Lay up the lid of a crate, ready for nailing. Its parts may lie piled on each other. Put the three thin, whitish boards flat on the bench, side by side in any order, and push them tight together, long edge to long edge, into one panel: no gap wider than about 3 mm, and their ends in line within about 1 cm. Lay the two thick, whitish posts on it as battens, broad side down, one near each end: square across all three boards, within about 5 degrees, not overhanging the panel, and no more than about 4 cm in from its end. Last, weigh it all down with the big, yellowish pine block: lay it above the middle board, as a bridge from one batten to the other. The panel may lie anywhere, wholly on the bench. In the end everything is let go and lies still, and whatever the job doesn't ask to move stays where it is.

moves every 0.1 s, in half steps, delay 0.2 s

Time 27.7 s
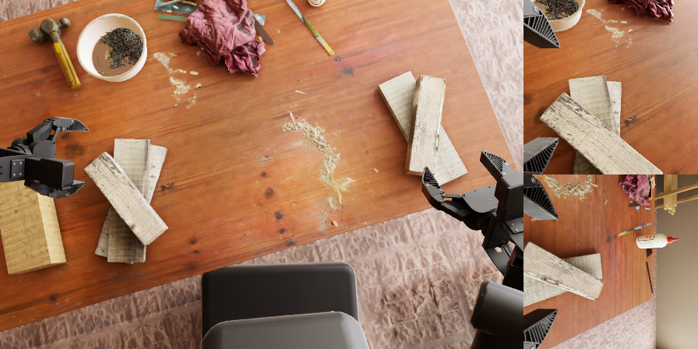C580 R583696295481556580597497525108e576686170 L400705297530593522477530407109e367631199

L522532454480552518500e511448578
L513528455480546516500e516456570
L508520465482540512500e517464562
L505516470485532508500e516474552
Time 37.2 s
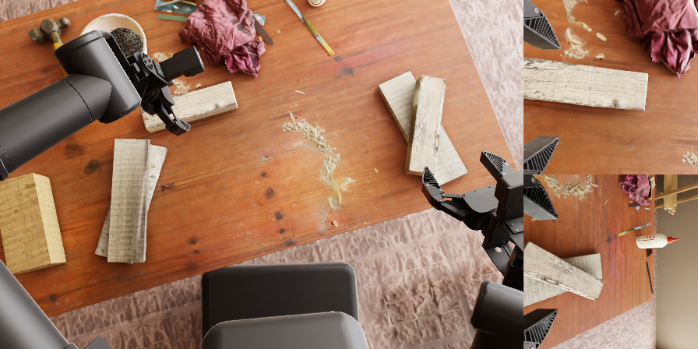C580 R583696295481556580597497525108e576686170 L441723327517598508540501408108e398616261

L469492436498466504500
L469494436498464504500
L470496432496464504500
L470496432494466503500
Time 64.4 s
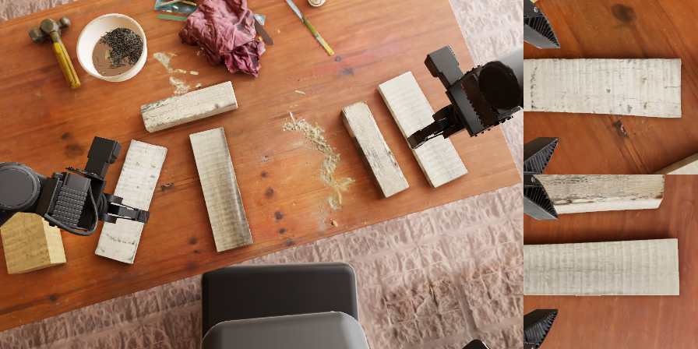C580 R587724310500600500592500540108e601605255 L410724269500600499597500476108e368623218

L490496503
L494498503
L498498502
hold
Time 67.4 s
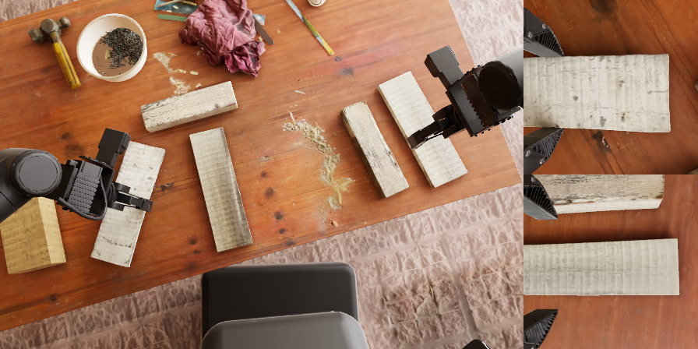C580 R587724310500600500592500540108e601605255 L410733276500600498597499474090e372623228

L500496504
L500498504
L500498504
L500498504
L500498504
L500498504
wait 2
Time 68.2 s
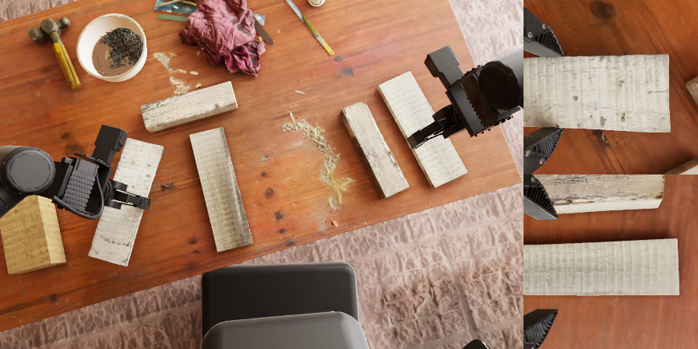C580 R587724310500600500592500540108e601605255 L410730277500600499596499474090e371623227

hold
L518492502500496500490
L536486506500494500490
L555480509500492500490
L563478509500490500490
L572480508500488498490
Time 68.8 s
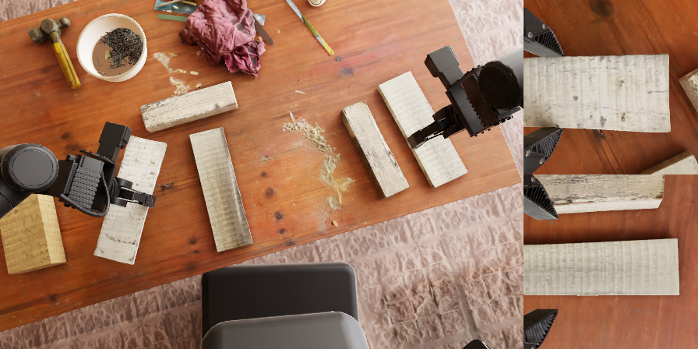C580 R587724310500600500592500540108e601605255 L415728278500600500597500477090e372622229

L571484510500488500490
L572492508500488500490
L574500507500490500490
L574504505498488500490
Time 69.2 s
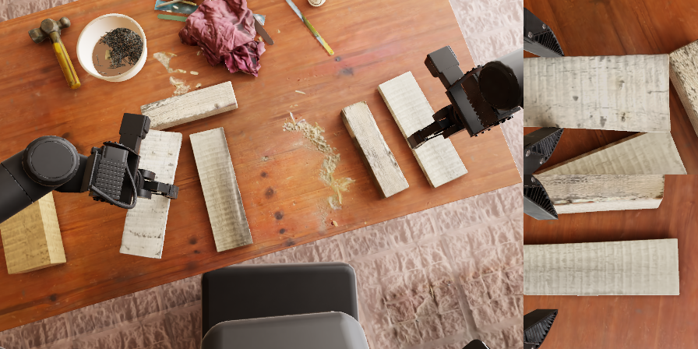C580 R587724310500600500592500540108e601605255 L428724281500600500599500486090e375622235

L574506507498488498490
L572508508498488498490
L572510506498488500490e541500549
L574510507500488500490e543500549
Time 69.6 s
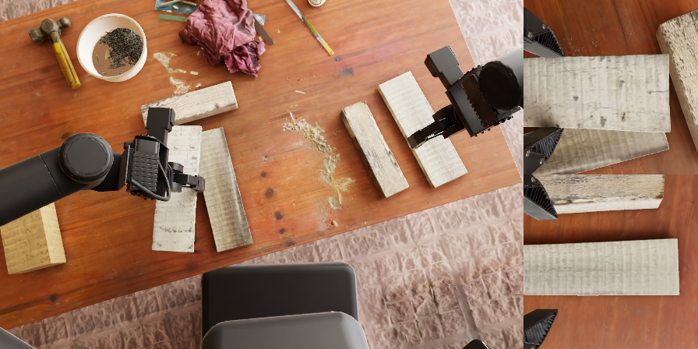C580 R587724310500600500592500540108e601605255 L443724283500600500600500496090e381622244

L570508506500490500490
L570510506498488500490
L574510507498488500490
L572510508498488500490
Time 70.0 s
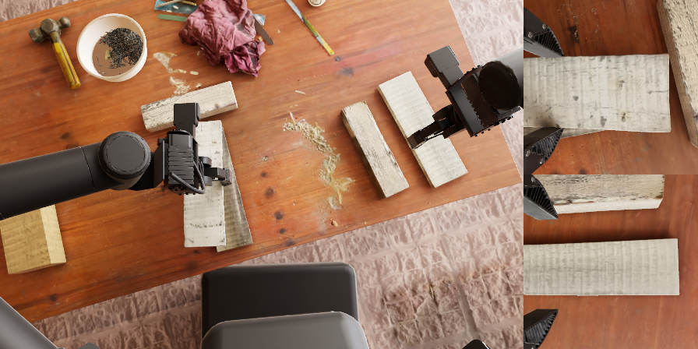C580 R587724310500600500592500540108e601605255 L457725286500600501600500505090e389623253

L572508508498488500490
L571508510500486500490
L573508509500486500490e551538528
L564510507500490500490e544540519
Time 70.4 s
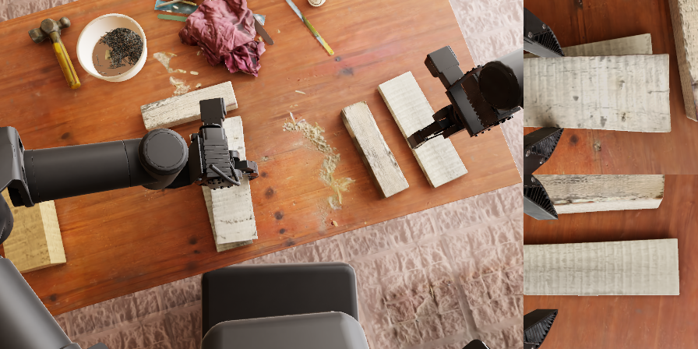C580 R587724310500600500592500540108e601605255 L472727288500600500599500514090e399626261

L556510505498490498490
L546516505498492500490
L538520504498492500490
L522518501e518530502
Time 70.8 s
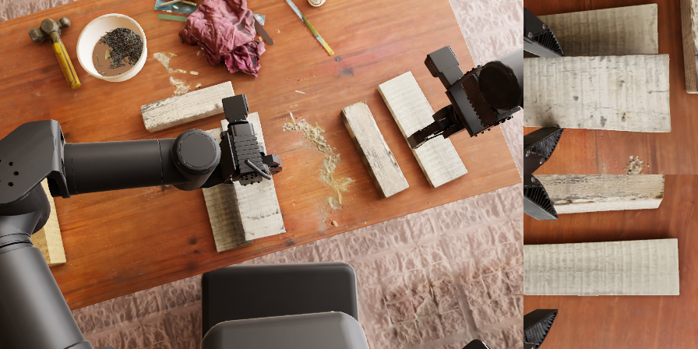C580 R587724310500600500592500540108e601605255 L483728290500600500598500521090e407632266

L510522499e507532495
L506526497
L504526496
L504522498
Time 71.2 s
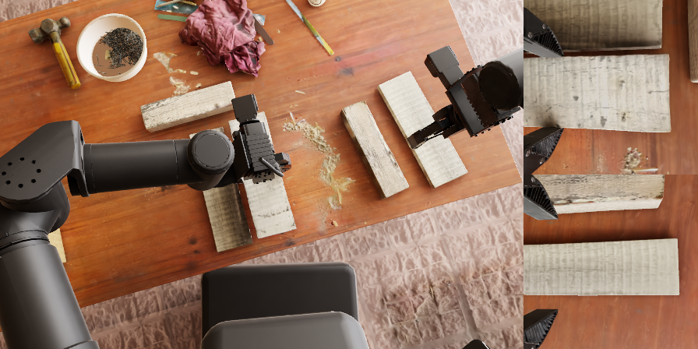C580 R587724310500600500592500540108e601605255 L488731291500600500597500524090e412636267

L500520496
L500518496e501520494
L502516496e501522494
L502514496
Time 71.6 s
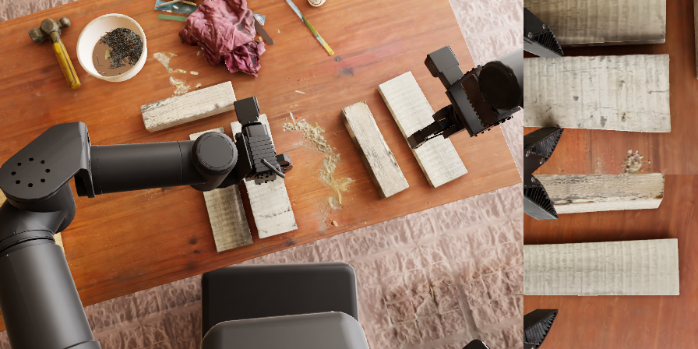C580 R587724310500600500592500540108e601605255 L489735291500600500597500524090e413639267

L500512498
L502512498
L502508498
L500506496
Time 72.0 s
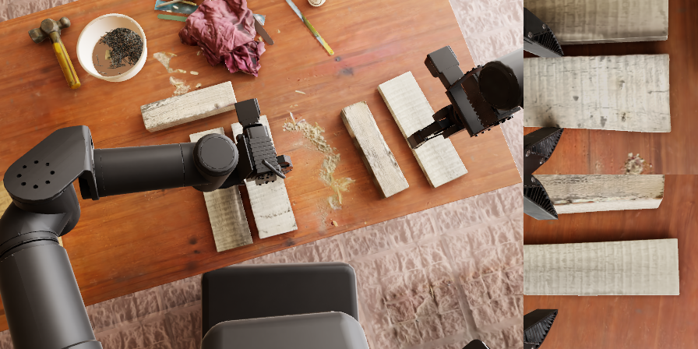C580 R587724310500600500592500540108e601605255 L489737291500600500597500524090e413641266

L500504496
L500504496
L498504496
L498504496
L500504498
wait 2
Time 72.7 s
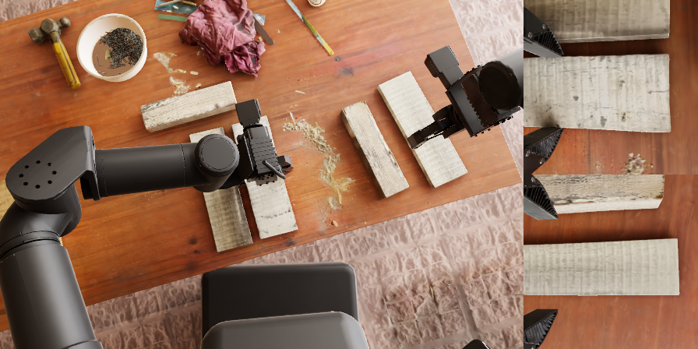C580 R587724310500600500592500540108e601605255 L489738291500600500597500524090e414642266

hold
L500500500500498500514
L500500500500498500512
L500500498500500500510
L500500498500500500505
